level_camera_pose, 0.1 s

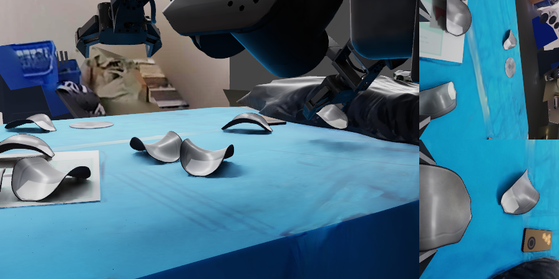R 283 173 1201, -34 76 55, 83 -3 56, 94. L -174 16 901, -25 57 78, 95 0 31, 107. Camera 245, 0 19 98, 100 0 0
R571543550466576555583497556094 L456504475475557578595500531107

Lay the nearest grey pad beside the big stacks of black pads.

R571545560464576555581496558088
